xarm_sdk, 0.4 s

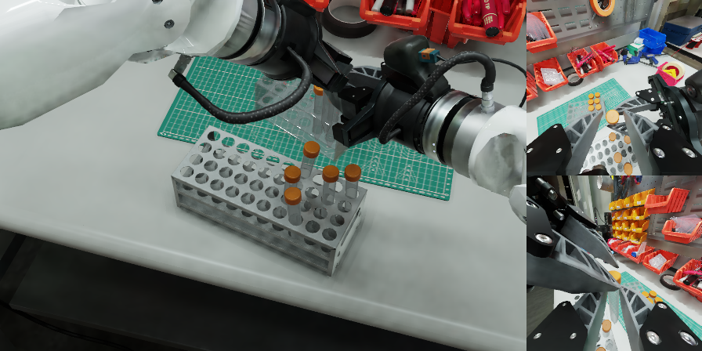R 540 34 238, 56 76 -31, 80 -60 -3, 15. L 538 38 272, 55 -46 -69, -64 -77 0, 31. Camera 13 0 765, 58 13 -80, 21 -98 0
right.set_servo_cartesian([540.5, 33.6, 238.0, -173.7, -71.8, 46.9])
right.set_gripper_position(158)
left.set_servo_cartesian([537.8, 38.3, 271.7, 179.8, -46.1, -39.7])
left.set_gripper_position(324)

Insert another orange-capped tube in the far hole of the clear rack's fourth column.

right.set_servo_cartesian([540.2, 34.0, 238.1, -173.8, -71.9, 47.1])
right.set_gripper_position(3)
left.set_servo_cartesian([539.5, 38.4, 269.6, 180.5, -45.9, -40.1])
left.set_gripper_position(151)
